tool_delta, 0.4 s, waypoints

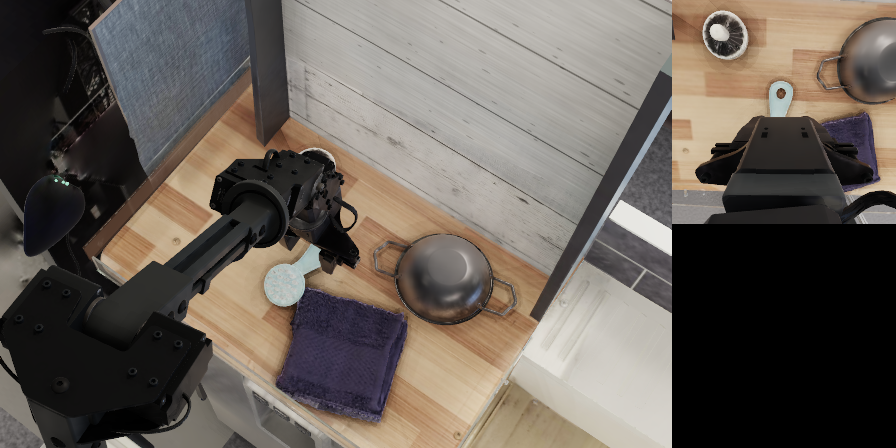R -22 804 364, 5 100 7, 84 0 -55, 38. Camera 862, 0 90 43, 100 0 0

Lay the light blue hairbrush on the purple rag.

R501489507499493518499
